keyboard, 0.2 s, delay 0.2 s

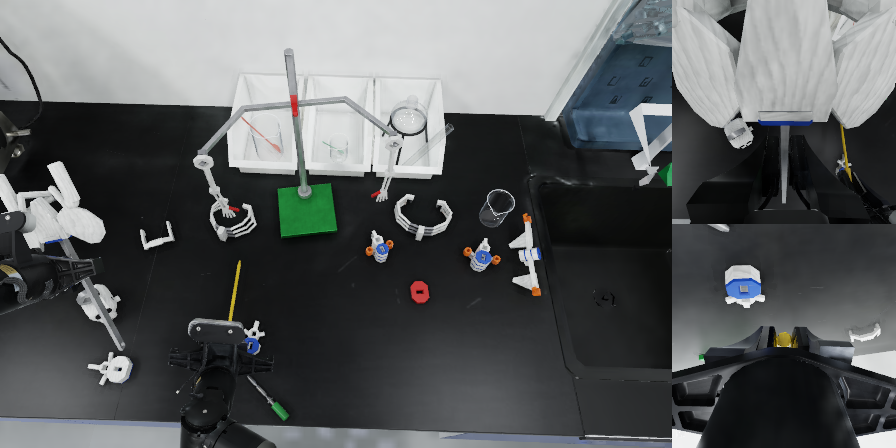R -189 766 186, -8 68 72, -99 -14 2, 12. L -381 600 247, 10 83 55, 98 -19 11, 5. Camera 839, 0 88 47, 100 0 0

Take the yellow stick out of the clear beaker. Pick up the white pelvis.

R> a15 f11 s12 i2 q3 l2 x12 L> x5
